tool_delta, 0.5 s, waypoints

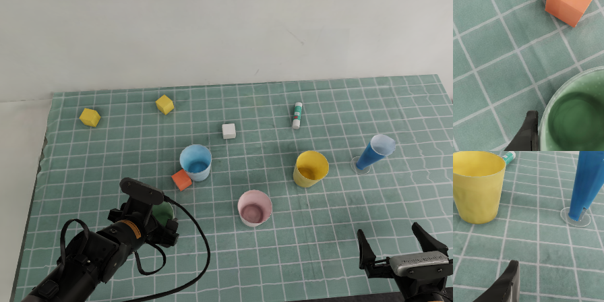R 333 594 101, -3 37 93, 98 -15 10, 100. L -150 622 139, 17 88 43, 93 -1 -36, 72. Camera 694, 0 90 44, 100 0 0

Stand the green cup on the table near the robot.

L501496505501502500496
